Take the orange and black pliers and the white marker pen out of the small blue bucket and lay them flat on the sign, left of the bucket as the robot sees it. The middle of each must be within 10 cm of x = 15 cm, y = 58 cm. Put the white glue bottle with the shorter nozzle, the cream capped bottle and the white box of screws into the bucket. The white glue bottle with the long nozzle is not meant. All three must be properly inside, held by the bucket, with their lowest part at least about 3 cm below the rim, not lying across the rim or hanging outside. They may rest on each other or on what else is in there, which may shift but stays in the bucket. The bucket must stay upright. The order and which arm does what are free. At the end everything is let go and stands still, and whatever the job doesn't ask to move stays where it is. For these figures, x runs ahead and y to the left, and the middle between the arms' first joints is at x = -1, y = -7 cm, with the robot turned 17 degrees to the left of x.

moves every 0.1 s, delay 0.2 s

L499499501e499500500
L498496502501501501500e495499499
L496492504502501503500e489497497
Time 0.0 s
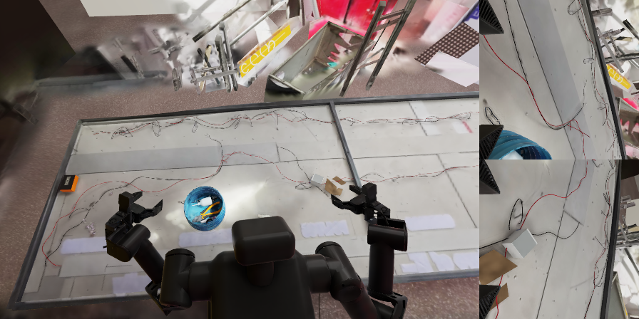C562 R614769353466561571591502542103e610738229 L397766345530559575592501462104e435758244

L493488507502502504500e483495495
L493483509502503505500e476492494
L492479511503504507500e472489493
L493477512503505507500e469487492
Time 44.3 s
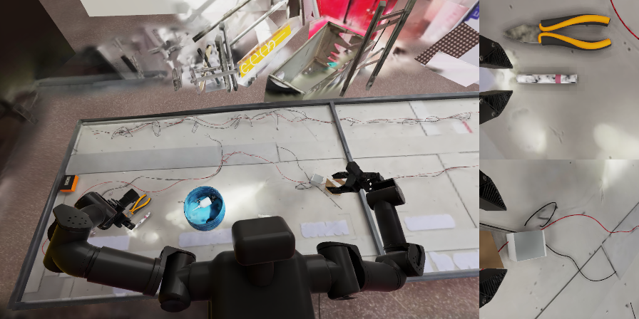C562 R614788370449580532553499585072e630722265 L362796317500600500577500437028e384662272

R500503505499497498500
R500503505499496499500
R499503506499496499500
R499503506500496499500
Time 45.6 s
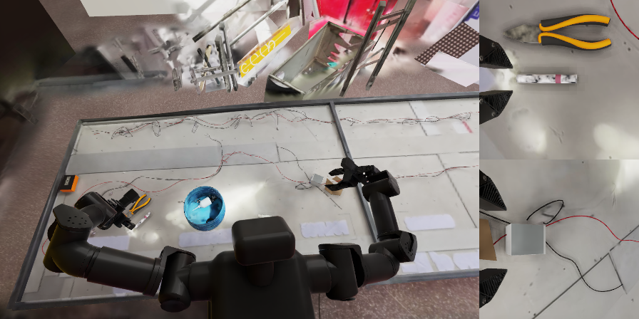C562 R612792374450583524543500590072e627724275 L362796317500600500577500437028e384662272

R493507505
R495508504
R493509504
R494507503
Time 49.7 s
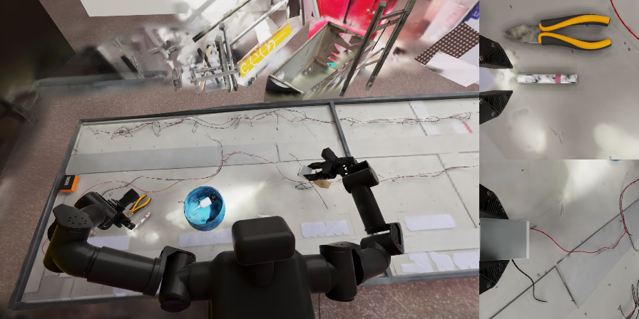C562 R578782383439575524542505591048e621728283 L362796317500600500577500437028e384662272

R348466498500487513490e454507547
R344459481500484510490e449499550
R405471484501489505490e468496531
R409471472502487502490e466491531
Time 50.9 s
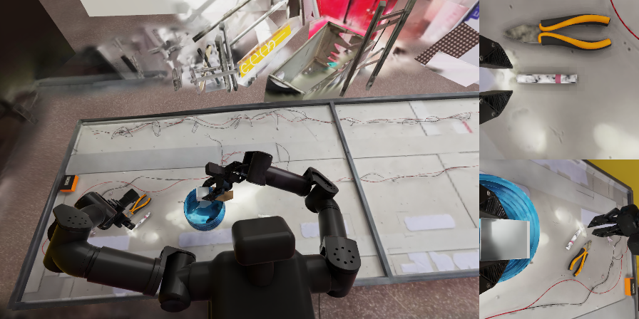C562 R452761341434574484484507599048e571717325 L362796317500600500577500437028e384662272

R497506483506495494490e486486504
R500503496503498497490e494493502
hold
R498499501
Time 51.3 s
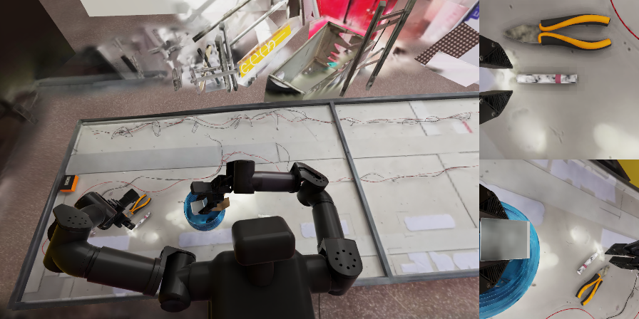C562 R449764329446583484474501596048e562709328 L362796317500600500577500437028e384662272

R498499501
R498499501
R499499502
R499499502
R498499502
R498499501
R499499501
hold
R499499501
R498499501
R498499501
R497513501
R495527501
R496538498
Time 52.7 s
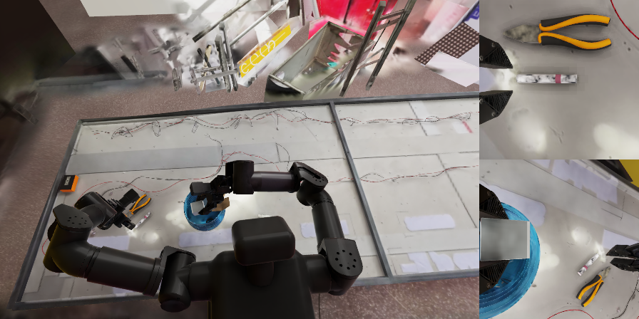C562 R449765329446583485473500596048e562709328 L362796317500600500577500437028e384662272

R495539496
R495539496
R495539496
R496536497
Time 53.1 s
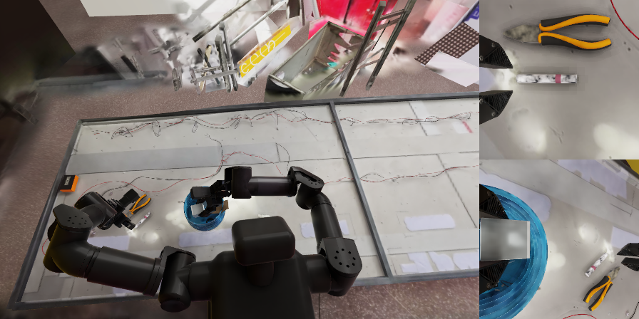C562 R447778329446583485473500596048e561714326 L362796317500600500577500437028e384662272

R496530497
R496523497
R497515498
R497512499
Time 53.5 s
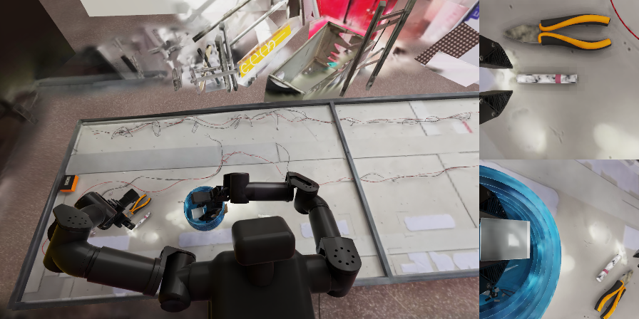C562 R446791328446583485473500596048e559719323 L362796317500600500577500437028e384662272

R497511499
R498511498
R498510498
R498508499
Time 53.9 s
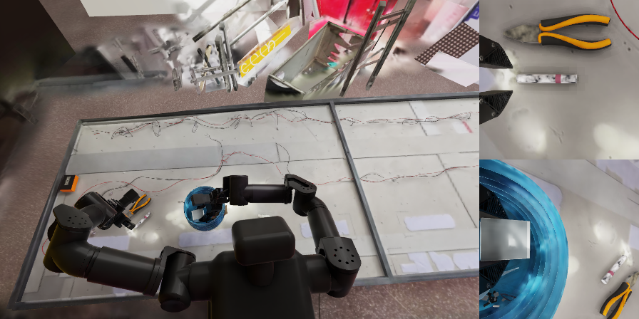C562 R445795328446583485473500596048e558721322 L362796317500600500577500437028e384662272

R498507499
R497506499
R498506499
R498506499
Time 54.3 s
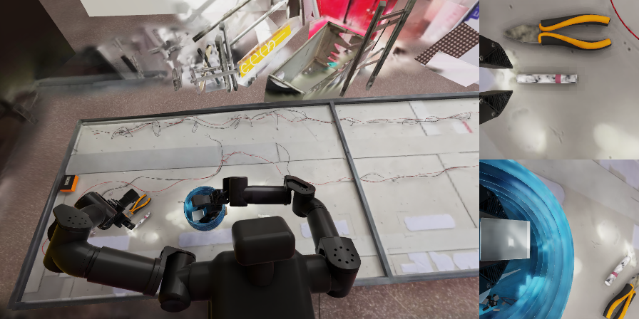C562 R445798328446583485473500596048e558723322 L362796317500600500577500437028e384662272

R498504500
R498502499
R498500499
hold
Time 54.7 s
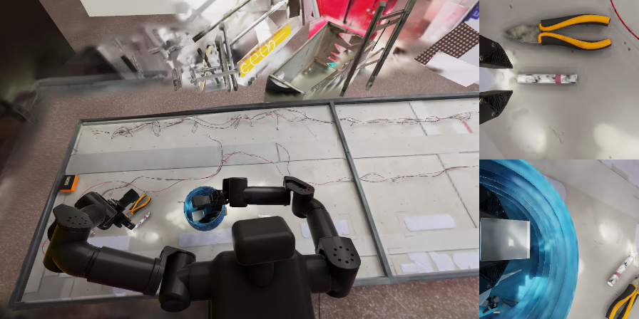C562 R445800328447583485473500596048e557723321 L362796317500600500577500437028e384662272

hold
hold
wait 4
R500500500500500500514
R500500500500500500511
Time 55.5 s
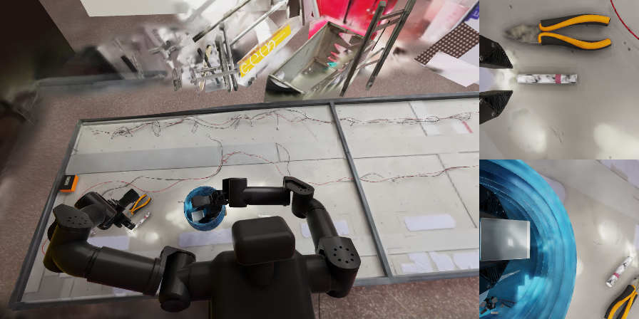C562 R444800328446583485473500596048e557723321 L362796317500600500577500437028e384662272

R500500500500500500510
hold
hold
hold
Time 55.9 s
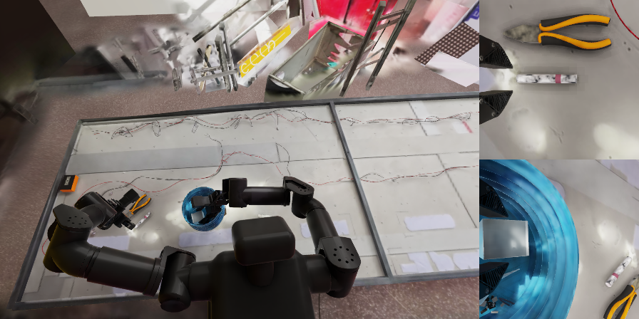C562 R444800327446583485473500596057e557723321 L362796317500600500577500437028e384662272

hold
R503486501
R504471501
R504453504
R505445505
R508441508
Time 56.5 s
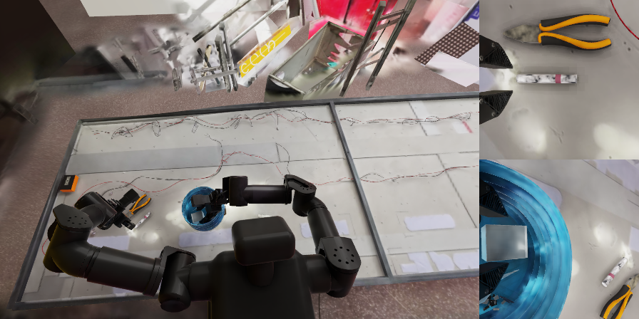C562 R445793327447583484473501596057e558721323 L362796317500600500577500437028e384662272

R511442508502499500500
R521461513503498498500
R528479516503497496500
R533490518503497495500
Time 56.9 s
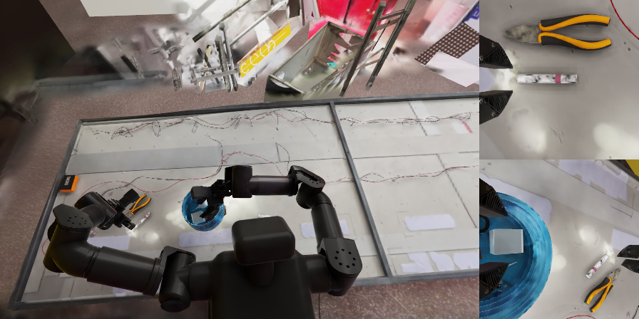C562 R450772329447584485472500596057e562712327 L362796317500600500577500437028e384662272

R533494517503496495500
R534497518504496495500
R535500519504496494500
R521499511502498496500
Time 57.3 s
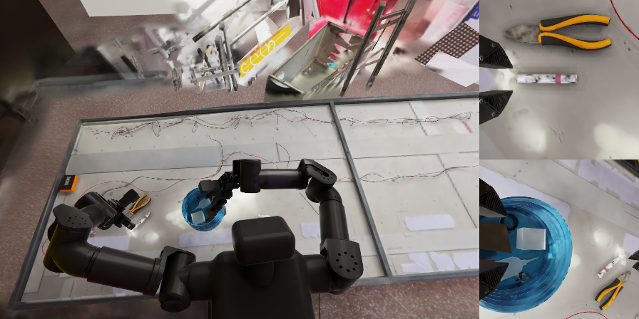C562 R462768335454587485467499594057e570703330 L362796317500600500577500437028e384662272

R522500510502498496500
R529500510503496495500
R536501516504496494500
R535503504504495494500
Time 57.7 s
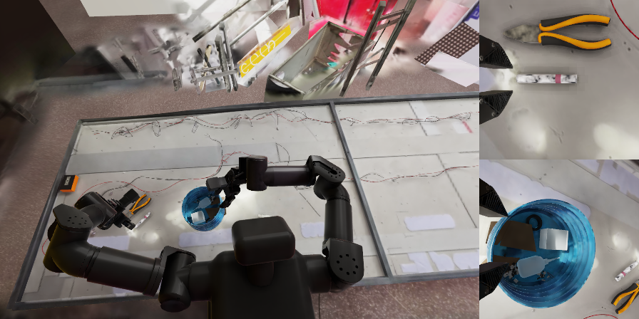C562 R473769339460591486463498593057e576698330 L362796317500600500577500437028e384662272

R535507492504495493500
R533508485503494493500
R528509480503495493500
R524510475503496494500
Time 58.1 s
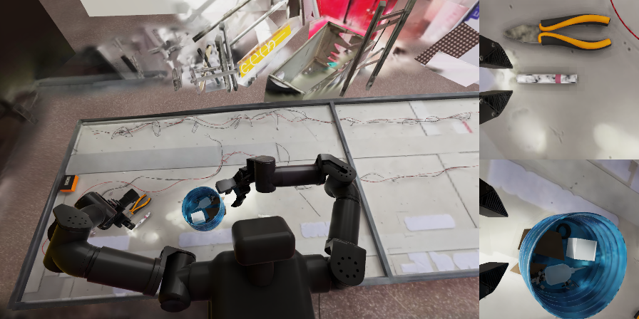C562 R486771339469594488456497590057e583693330 L362796317500600500577500437028e384662272

R521511470503495494500
R514507482502497496500
R513507481502497497500
R518509477503497496500
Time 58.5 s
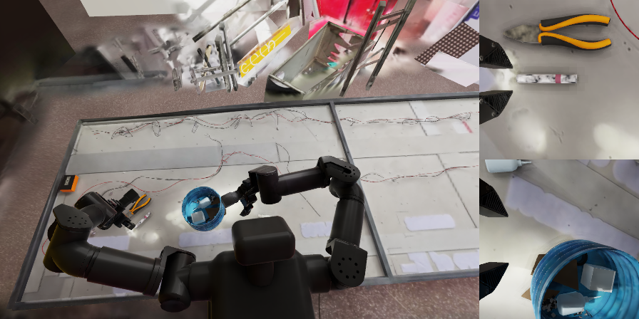C562 R495775329478597491451497587057e586692329 L362796317500600500577500437028e384662272

R522512469502496494500
R513508480500497496500
R512507479501497497500e497497501
R517509475502497496500e495499501
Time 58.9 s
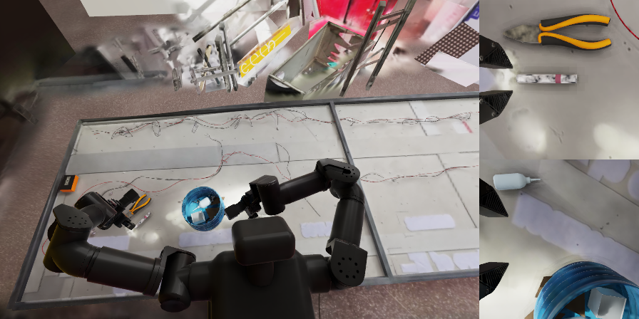C562 R501778321484598494448497585057e586693329 L362796317500600500577500437028e384662272

R522511470503495494500
R513507482501497496500
R512507479500496496500
R515508479502497496500
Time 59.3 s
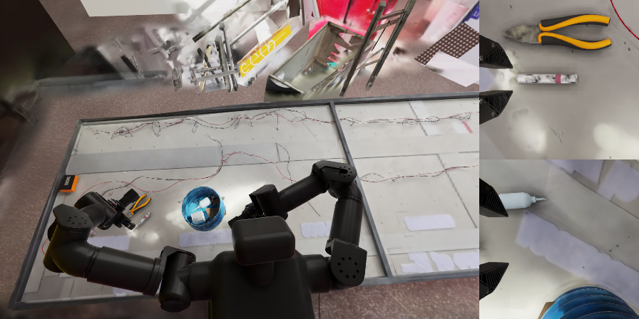C562 R508782313490599496444497583057e585694329 L362796317500600500577500437028e384662272

R515509474501496496500
R511507478500497497500e489504502
R507505486e490496503
R505503493502499498500
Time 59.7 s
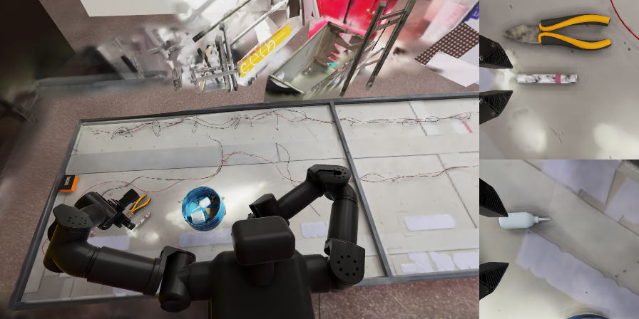C562 R513785304495600498441499580057e582698329 L362796317500600500577500437028e384662272

R506503493
R504503489500498499500e493500501
R504502493e494495502
R503501496500499499500
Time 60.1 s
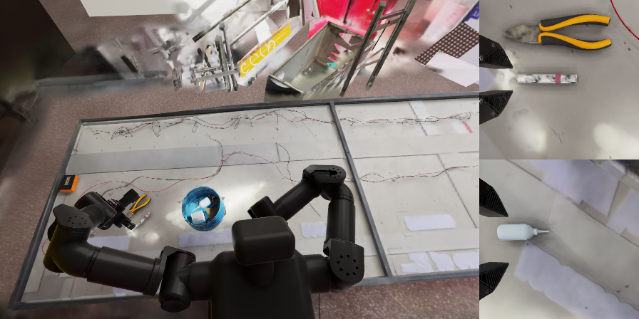C562 R516786300498600499439499579057e578699330 L362796317500600500577500437028e384662272

R504501497501499499500
R504502495
R503502494500499498500
R502502496e492490503
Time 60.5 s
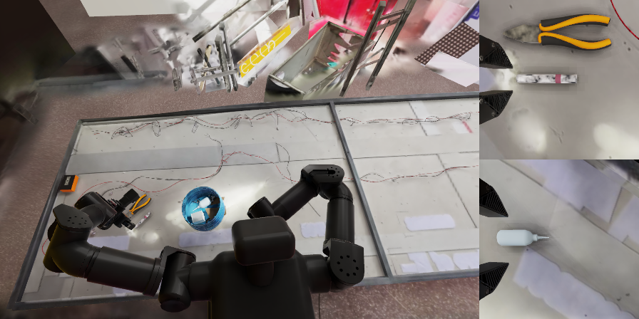C562 R517787299498600500438499579057e577698330 L362796317500600500577500437028e384662272

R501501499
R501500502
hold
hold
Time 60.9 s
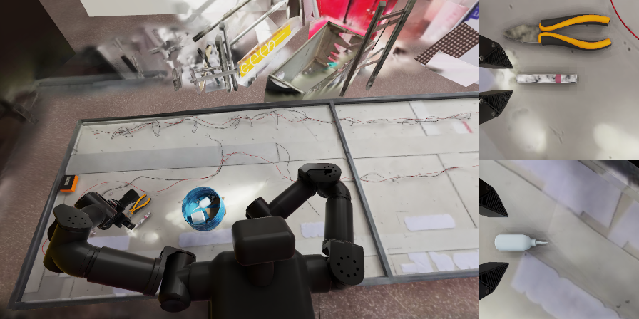C562 R518788297500600500438500578057e574696331 L362796317500600500577500437028e384662272

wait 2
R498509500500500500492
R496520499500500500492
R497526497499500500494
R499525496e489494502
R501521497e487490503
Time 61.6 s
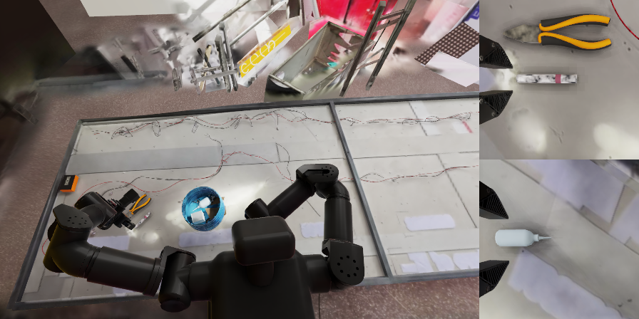C562 R516792298499600501438499578052e573697331 L362796317500600500577500437028e384662272

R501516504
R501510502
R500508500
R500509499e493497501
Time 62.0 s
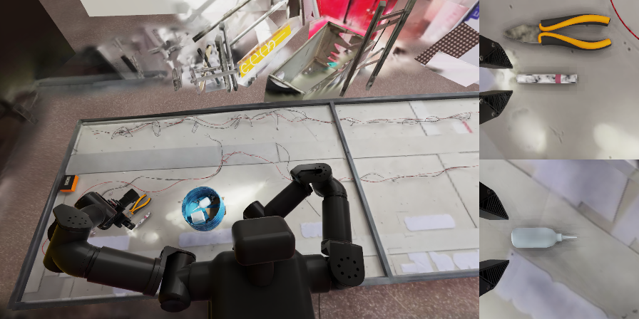C562 R516800297499600500438500578051e570696331 L362796317500600500577500437028e384662272

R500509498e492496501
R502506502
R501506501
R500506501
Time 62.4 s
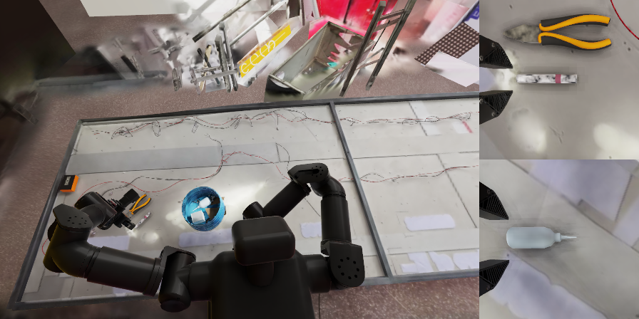C562 R516803297499600500438500578051e569695331 L362796317500600500577500437028e384662272

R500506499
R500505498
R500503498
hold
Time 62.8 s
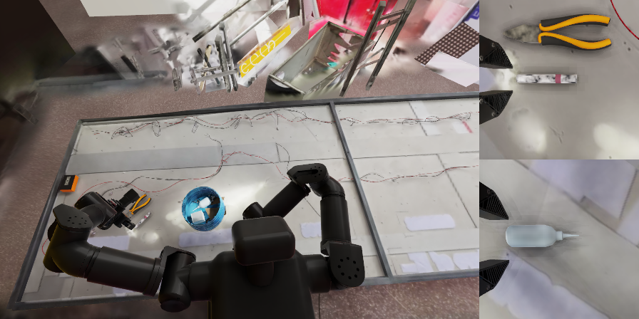C562 R516805297500600500438500578051e568696331 L362796317500600500577500437028e384662272

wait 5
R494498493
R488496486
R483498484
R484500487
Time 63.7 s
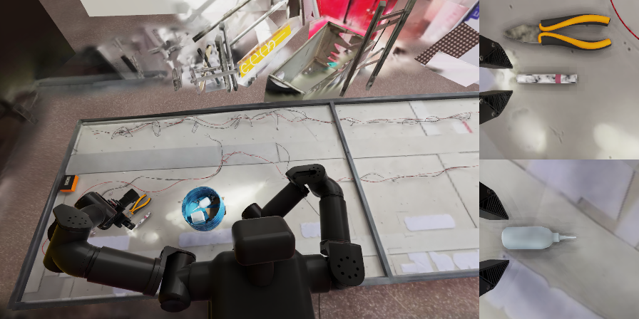C562 R515805296500600500438500578051e566698331 L362796317500600500577500437028e384662272

R488501490e481503498
R493500494e486496500
R495500498
R495500498
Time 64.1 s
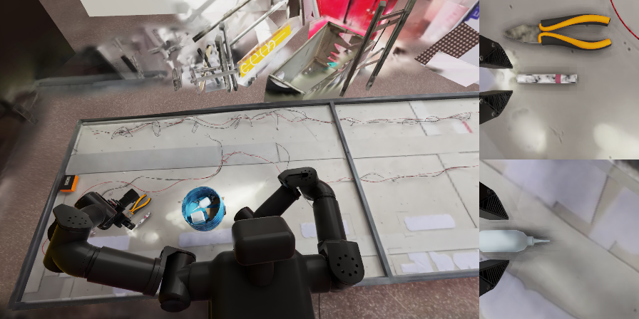C562 R509805290499600499438500578051e560702330 L362796317500600500577500437028e384662272

R495501496
R495501496
R496500496e490498499
R496500497e490497499
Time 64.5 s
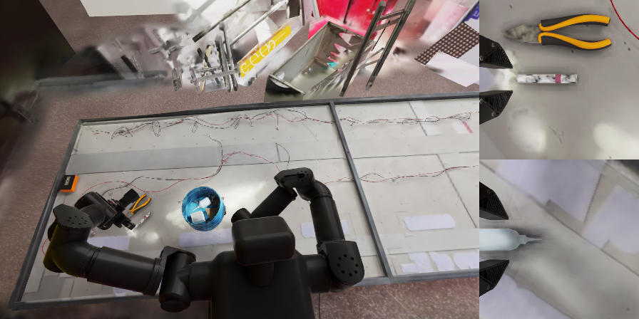C562 R507805289499600500438500578051e557702330 L362796317500600500577500437028e384662272

R496500499
R498500500
hold
hold
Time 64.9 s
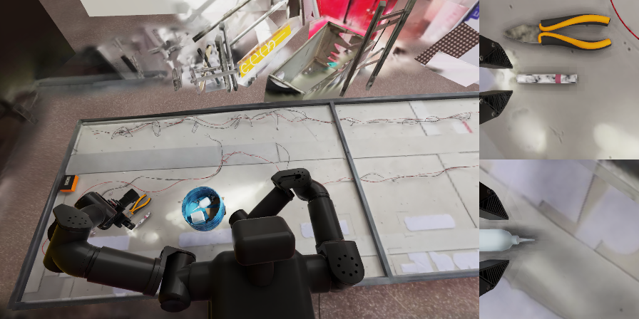C562 R505806288499600500438500578051e554702329 L362796317500600500577500437028e384662272

hold
hold
R500500500500499499460
R500500500500499500460
R499500499500500500460
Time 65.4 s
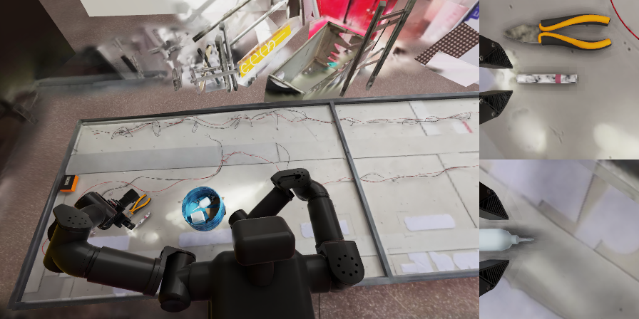C562 R505806288500600500437500578047e554702329 L362796317500600500577500437028e384662272

R500500499500500500475
R500500500500500500475
R500500500500500500475
R499489502
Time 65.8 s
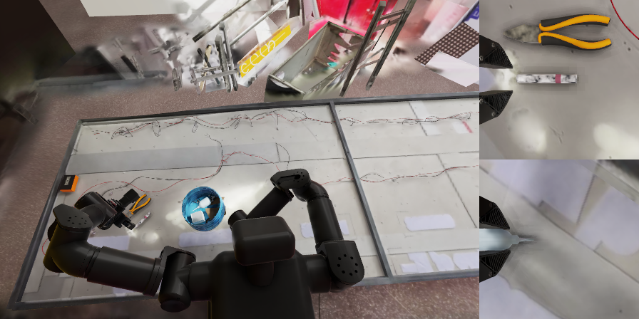C562 R505806287500600500437500578026e554702329 L362796317500600500577500437028e384662272

R497478503
R494465506
R493457508e497463505
R492461509e497461504
